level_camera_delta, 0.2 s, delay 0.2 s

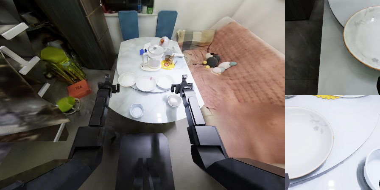R 297 522 390, 10 56 83, 99 -13 -3, 100. L -249 513 388, -10 54 84, 99 16 2, 99. Base. Camera 636, 0 87 50, 100 0 0

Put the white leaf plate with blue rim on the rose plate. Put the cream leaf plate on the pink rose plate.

R499504497497501504460 L502504498497500496460
